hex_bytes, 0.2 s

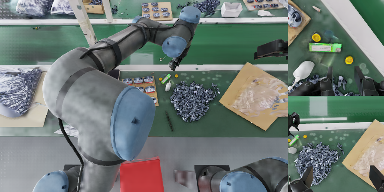R 380 344 300, 3 89 46, 100 -2 -3, 88. L 168 653 502, 0 100 1, 64 0 77, 36. Camera 759, -1 90 44, 100 1 0

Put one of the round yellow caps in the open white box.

8008008008008008000007AF8488F07F47FA816957
